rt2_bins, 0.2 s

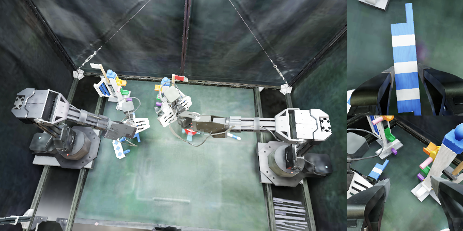R 166 83 230, 57 62 -53, 74 -68 0, 60. L 129 230 51, 47 17 -87, 33 -94 0, 33. Camera -229 14 984, 42 2 -91, 8 -100 1

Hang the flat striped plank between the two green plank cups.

0 128 128 128 128 128 128 0 128 127 128 128 128 128 255
